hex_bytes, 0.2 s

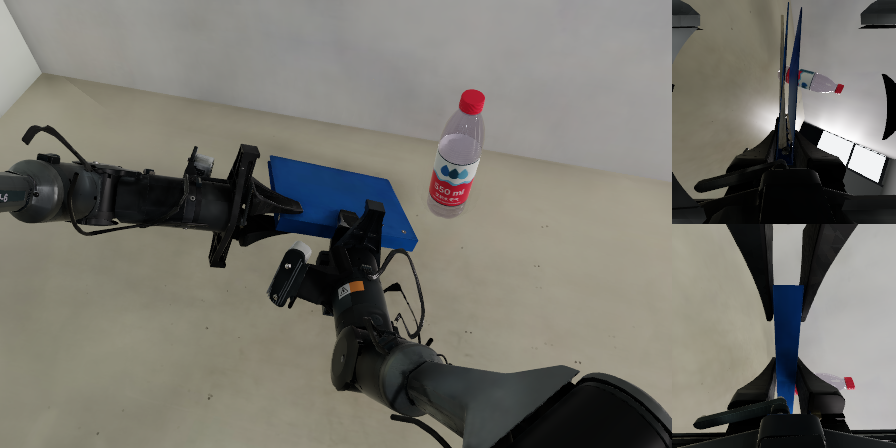R 11 555 409, -9 30 95, 33 -89 31, 21. L -60 529 407, 89 42 18, 34 -87 35, 21. Camera 691, 0 80 60, 100 0 0

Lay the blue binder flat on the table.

8127F480080280380DFFF8047FD7FF7F27FB7FFFFF
